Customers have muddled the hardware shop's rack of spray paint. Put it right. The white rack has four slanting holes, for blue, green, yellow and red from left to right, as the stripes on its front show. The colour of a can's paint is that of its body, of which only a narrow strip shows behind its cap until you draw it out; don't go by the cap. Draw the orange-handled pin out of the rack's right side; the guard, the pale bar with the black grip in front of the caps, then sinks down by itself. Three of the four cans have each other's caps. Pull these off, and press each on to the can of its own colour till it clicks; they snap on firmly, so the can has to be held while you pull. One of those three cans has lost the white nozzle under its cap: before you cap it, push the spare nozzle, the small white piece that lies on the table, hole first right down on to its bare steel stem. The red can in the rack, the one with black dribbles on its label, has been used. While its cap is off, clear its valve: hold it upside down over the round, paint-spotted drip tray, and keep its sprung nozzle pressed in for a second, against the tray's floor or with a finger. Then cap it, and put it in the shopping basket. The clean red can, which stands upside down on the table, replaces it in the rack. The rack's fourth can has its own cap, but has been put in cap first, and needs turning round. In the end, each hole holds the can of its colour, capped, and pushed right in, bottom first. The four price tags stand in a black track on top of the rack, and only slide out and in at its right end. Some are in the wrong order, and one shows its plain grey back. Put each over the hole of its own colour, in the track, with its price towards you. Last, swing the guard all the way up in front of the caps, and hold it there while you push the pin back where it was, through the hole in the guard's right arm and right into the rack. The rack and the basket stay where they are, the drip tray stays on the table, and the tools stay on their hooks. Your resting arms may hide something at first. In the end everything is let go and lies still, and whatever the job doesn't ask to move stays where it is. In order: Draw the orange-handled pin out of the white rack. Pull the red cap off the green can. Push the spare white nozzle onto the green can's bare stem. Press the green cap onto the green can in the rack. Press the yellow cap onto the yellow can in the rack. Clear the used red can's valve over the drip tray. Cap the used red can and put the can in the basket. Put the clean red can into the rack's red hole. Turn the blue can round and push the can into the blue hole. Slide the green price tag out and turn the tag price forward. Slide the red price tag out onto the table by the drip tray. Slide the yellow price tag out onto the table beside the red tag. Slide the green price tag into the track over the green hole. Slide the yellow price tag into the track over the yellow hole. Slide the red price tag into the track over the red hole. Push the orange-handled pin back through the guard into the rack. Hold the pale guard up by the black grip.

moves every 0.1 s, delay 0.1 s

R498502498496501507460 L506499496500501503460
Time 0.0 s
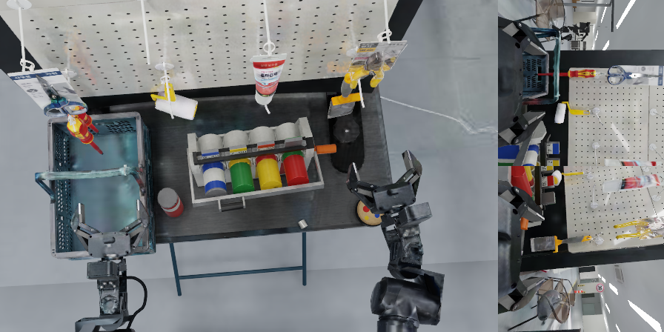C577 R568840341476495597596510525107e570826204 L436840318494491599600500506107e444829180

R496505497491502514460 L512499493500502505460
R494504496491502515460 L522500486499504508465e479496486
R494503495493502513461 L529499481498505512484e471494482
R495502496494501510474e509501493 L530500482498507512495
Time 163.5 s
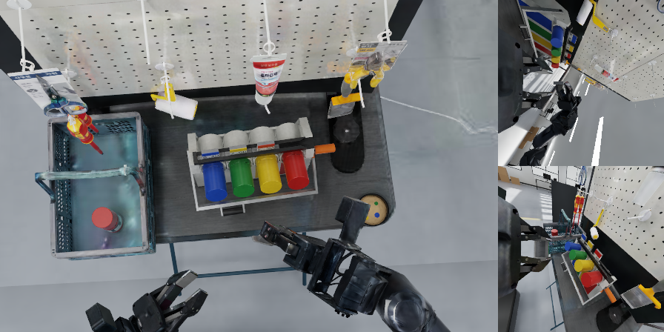C577 R515827296440563549569572493034e603814211 L482832272576474560545453424041e428822158

R474503485492500511500
R476503485492499509500
R480503489493500508500
R483502492494500507500
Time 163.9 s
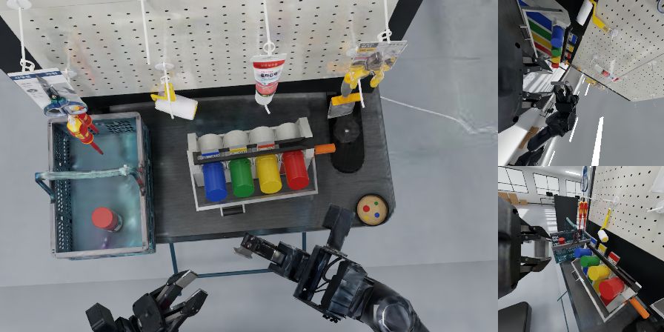C577 R506827291431559542559579486034e598817208 L482832272576474560545453424041e428822158

R485503491495500506500
R488502493496500505500
R489502494497500504500
R491501496497500503500
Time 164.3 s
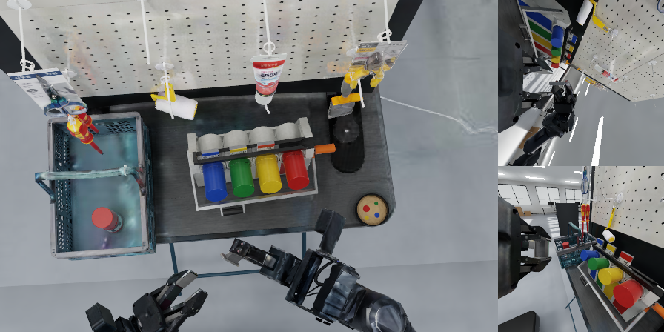C577 R500828288426555539552583480034e595820206 L482832272576474560545453424041e428822158

R492502496497500502500
R493502496498500502500
R492502496498500503500
R493502497498500503500
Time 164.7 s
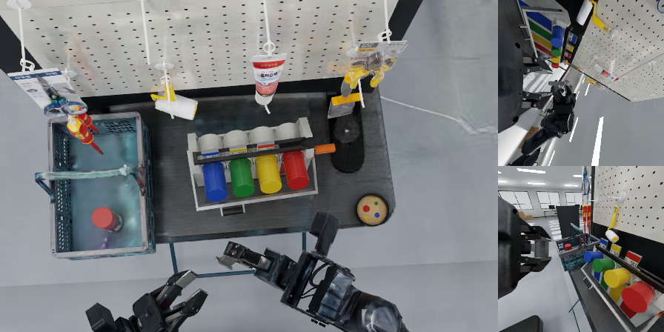C577 R497828286424554537549584478034e593821206 L482832272576474560545453424041e428822158

R496502498
R499501499
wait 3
R499501500499500500490 L503500502
L505499504
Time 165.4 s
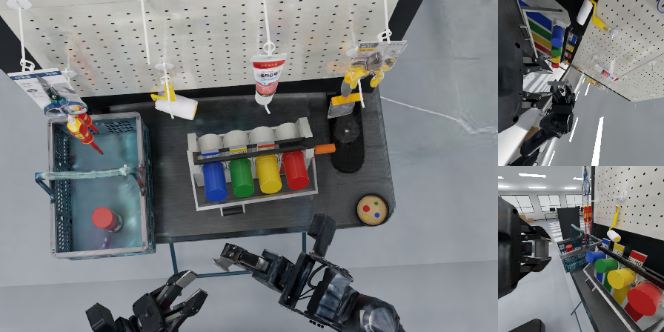C577 R496828285423553536547585476034e592821205 L482832272576474560544453424041e429822158

L512496510
L518494514
L521492515e500505517
L520492515e499504518
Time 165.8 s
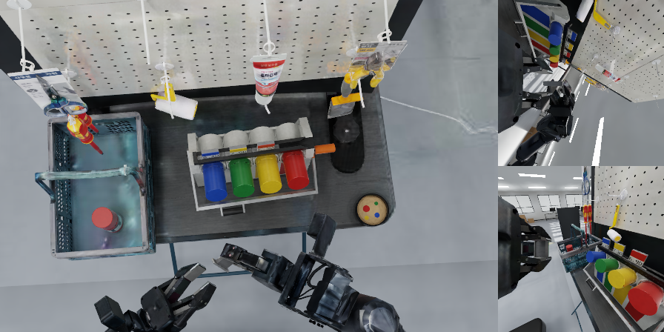C577 R496828285423553536547585476034e592821205 L487831276576475560545453424041e430824161

L517495512
L513496510
L508498506500500500460
L503499502500500500460
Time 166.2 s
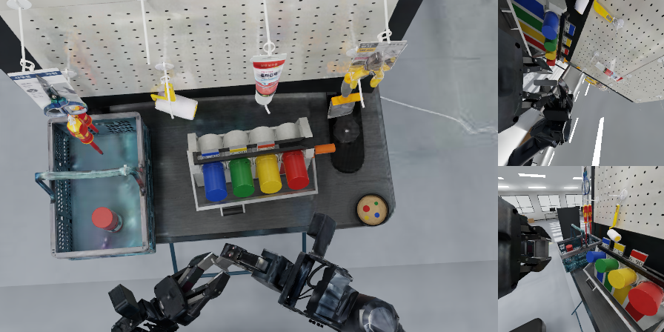C577 R496828285423553536547585476034e592821205 L492829281576474560544453424034e430825166

L501500501500500500472
L501500500500501500487
L501500500500501500487
L501500500500500500487
R500500500500500500523
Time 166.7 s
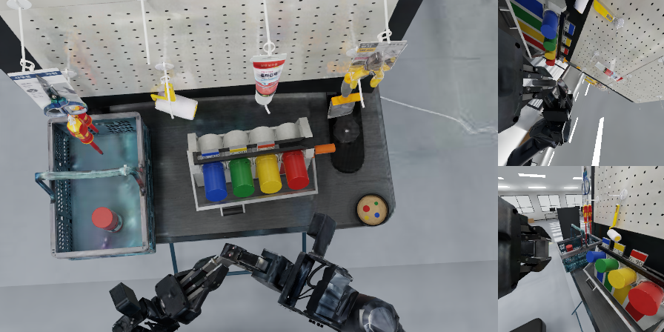C577 R496828285423553536547585476034e592821205 L493829281576474560544453424014e431825166

R500500500500500500523
R500500500500500500517
R500500500500500500505
hold
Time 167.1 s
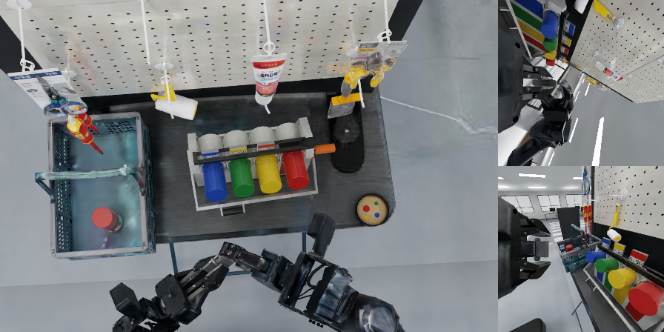C577 R496828285423553536547585476055e592821205 L493829281576474560544453424014e431825166

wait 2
R505497498 L497501498
R509494496 L494502496
R518489493501500499500 L486504490e485494493
R525485490 L480506486e482491489
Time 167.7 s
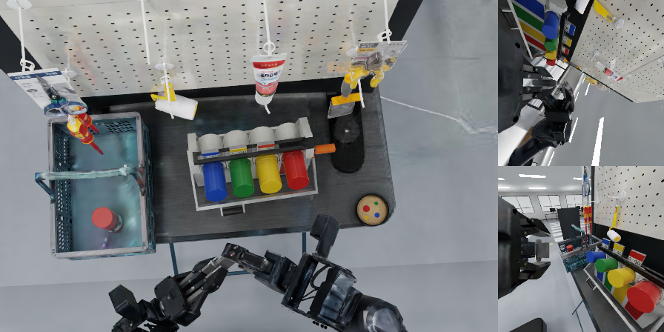C577 R498826284423553535547585476055e594821205 L491829280576474560544453424014e430824165

R523490499504501495500 L479510482
R518497508507501491500 L478509483
R511501517510500488500 L483506488
R508503523512500486500 L489504493
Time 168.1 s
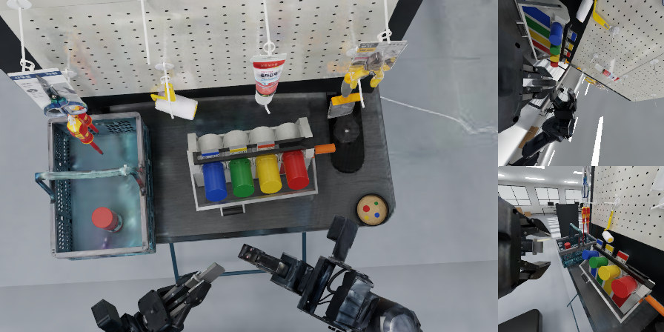C577 R506823285428557540554582481055e599818204 L484832273576474560544453424014e425822160

R506504526511500485500 L494502497517495514490
R505504526511500485500 L497501499534489527490
R505504527512500485500 L499500500539487529490
R504504526512500486500 L499500502539486529490
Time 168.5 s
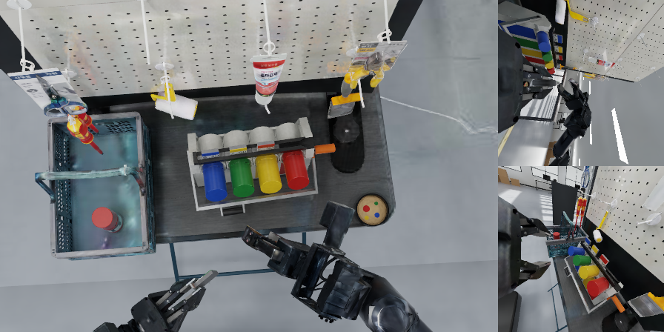C577 R509826295441564550571570494055e598816212 L482832271577475559559494420014e428822160

R504504526511500486500 L497501504539486530490
R504504526511500486500 L496501504539486530490e508507521
R504503526512500486500 L494499505540486529490e507506520
R503503525511499486500 L494499504540487530490
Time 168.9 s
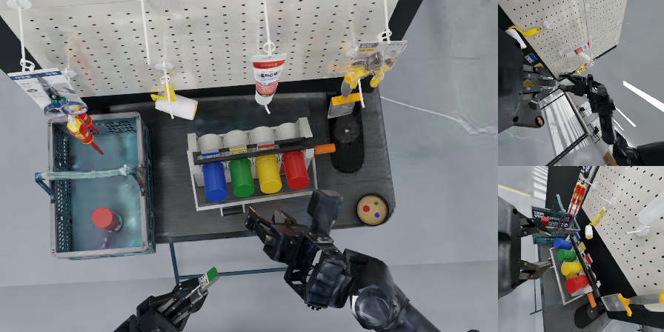C577 R511829306455566561584554503055e596813219 L483833271577475559559563450014e435826165

R503504525511499486500 L493497506541485530490
R504503527512500486500 L492497506544484532490
R504504526511500485500 L492497505548482536490
R503504525511500485500 L492500503553481541490e485492470
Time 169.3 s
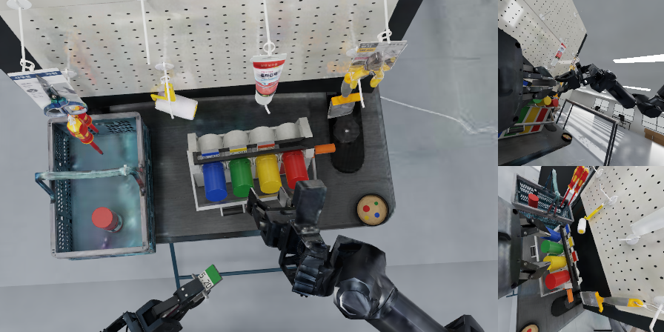C577 R513832316469563572594534511055e594810225 L483832272577475559536593494014e443828168

R503503523510500487500 L492500499556481544490e473488463
R502503519508500490500 L499495489554487543490e472487465
R502502516507500492500 L506489484546493536490e477489473
R500501509504499495500 L509492486526498519490e482492485
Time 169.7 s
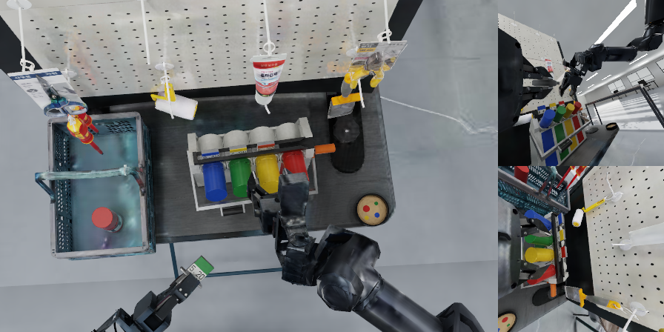C577 R515833325480557580598515514055e591808230 L480833274574476563485585550014e439826160

R500501507503499496500 L506499493513498509490
R502501508504500495500 L501501498512497510490
R501502508504500495500 L501501499511496509490e489496498
R500501507503500496500 L500500500511496508490e486496500
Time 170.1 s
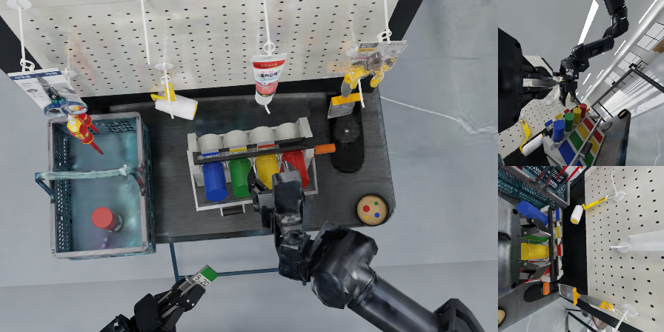C577 R515834329484554583599507515055e590807231 L481832272576475560468566568014e435824157

R501501507503500496500 L501503498510497509490
R501501508503500496500 L501502499511497509490
R501501506503500497500 L500501500509497507490
R500499503 L500501501504498503490e491498502
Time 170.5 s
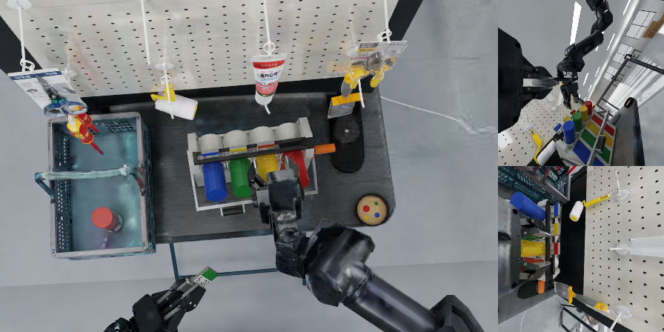C577 R516835331487551585599501515055e589807232 L482832272576475560458551575014e433823156

Le489498502
hold
hold
hold
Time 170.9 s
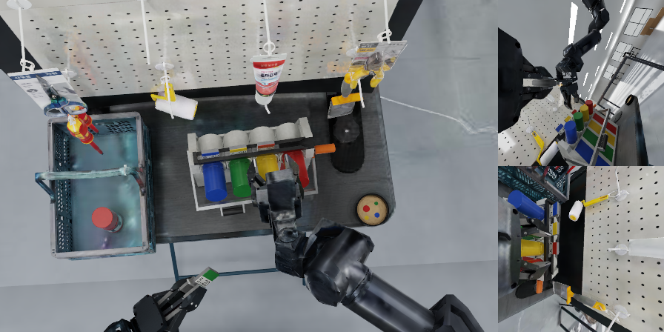C577 R516835332487550586599500515055e588807233 L482832272576475560455547576014e431823157

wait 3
R499502503500500500495
R499503506500500500495
R498506511
R498508516500501499500
R497510518
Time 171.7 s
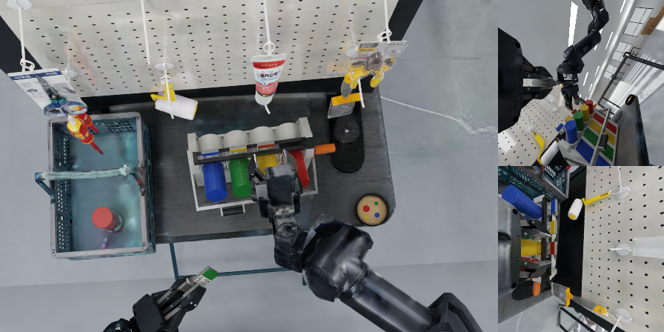C577 R515837335487550586599500515051e587806234 L482832272576475560455547576014e431823157

R495509518500500499500
R497507514
R498505511
R498502506500500500495
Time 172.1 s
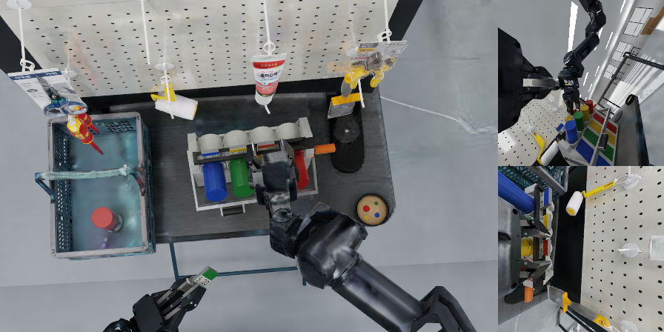C577 R514840341488550586599498514051e582805237 L482832272576475560455547576014e431823157

R499501502500500500495
R499499500500500500495
R500500500500500500495
R500500500500500500495
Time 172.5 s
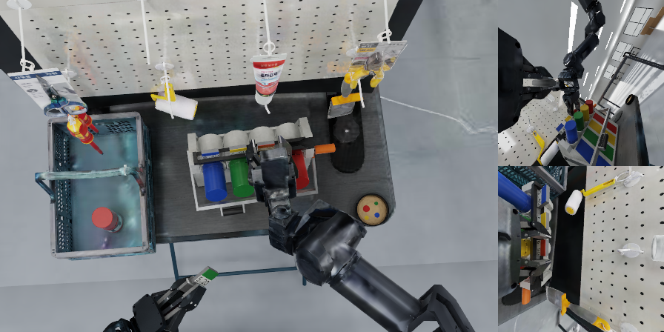C577 R514841343488550586599498514046e581805237 L482832272576475560455547576014e431823157

R500500500500500500495
R500500500500500500495
R500500500500500500495
R500500500500500500495
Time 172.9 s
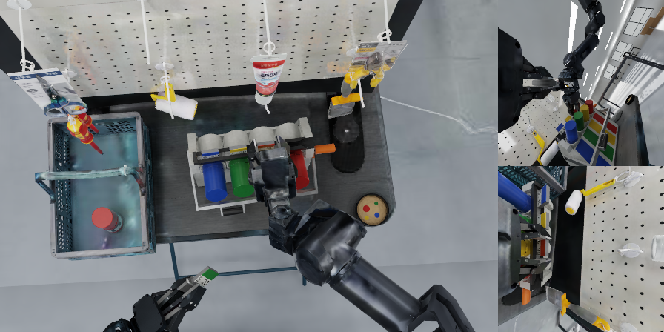C577 R514841343488550586599498514039e581805237 L482832272576475560455547576014e431823157

R500500500500500500495
R500500500500500500495
R500500500500500500495
R500500500500500500495
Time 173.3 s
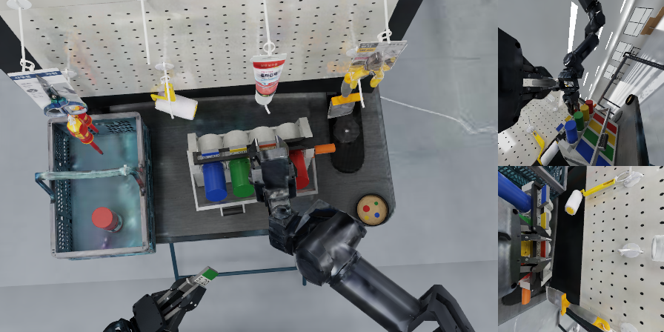C577 R514841343488550586599498514035e581805237 L482832272576475560455547576014e431823157

R500500500500500500495
R500500500500500500508
R504500500
R509500501
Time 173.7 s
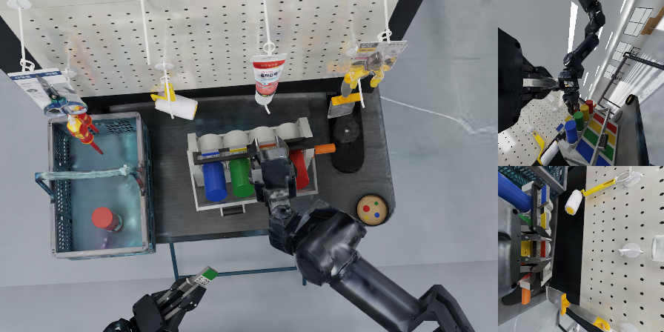C577 R514841343488550586599498515034e582805237 L482832272576475560455547576014e431823157

R521500503
R530501504
R536501505
R538501504
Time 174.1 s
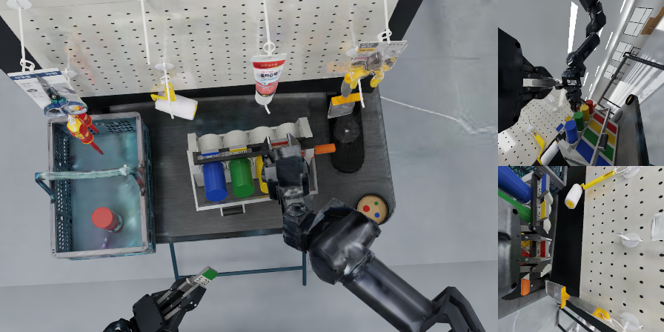C577 R522841344488550586599499515034e587804236 L482832272576475560455547576014e431823157

R539501504
R538501504
R537501504
R538501504
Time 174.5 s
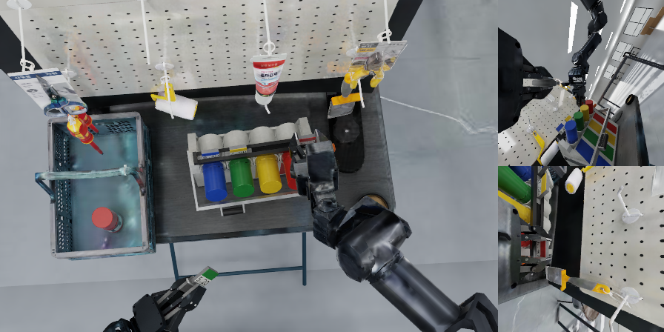C577 R535841346488550586599498515034e595802234 L482832272576475560455547576014e431823157

R537501500
R535501495
R524504481
R516505469
